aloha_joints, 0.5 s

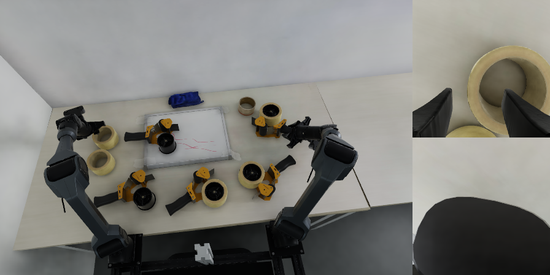R joints -34 121 -70 58 43 48, 422 -432 52, 54 34 -77, -72 66 -21, 46. L joints 20 123 -94 -3 46 -1, 475 464 97, 30 11 -95, 32 -95 0, 46. Camera -114 -22 1001, 50 -3 -87, -9 -100 -2
[0.356, 2.154, -1.647, -0.048, 0.803, -0.018, 0.46, -0.600, 2.119, -1.214, 1.009, 0.746, 0.846, 0.46]

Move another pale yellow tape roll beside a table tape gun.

[0.356, 2.154, -1.647, -0.050, 0.803, -0.018, 0.46, -0.595, 2.154, -1.210, 0.981, 0.729, 0.848, 0.01]
